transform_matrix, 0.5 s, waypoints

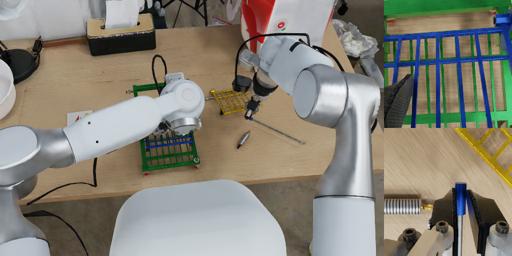R 681 -253 47, 20 11 -97, 78 -62 9, 8. L 618 -29 89, 44 3 -90, 4 -100 -1, 80. Camera -122 22 1037, 62 -8 -78, -13 -99 0
right matrix: 0.592 0.782 0.197 0.681 0.778 -0.618 0.112 -0.253 0.209 0.088 -0.974 0.047; gripper: 0.008
left matrix: 0.896 0.036 0.442 0.618 0.026 -0.999 0.029 -0.029 0.443 -0.014 -0.896 0.089; gripper: 0.080

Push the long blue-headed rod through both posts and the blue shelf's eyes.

right matrix: 0.275 0.924 0.265 0.678 0.942 -0.314 0.117 -0.257 0.191 0.217 -0.957 0.056; gripper: 0.000
left matrix: 0.896 0.035 0.443 0.618 0.026 -0.999 0.028 -0.029 0.444 -0.014 -0.896 0.089; gripper: 0.040
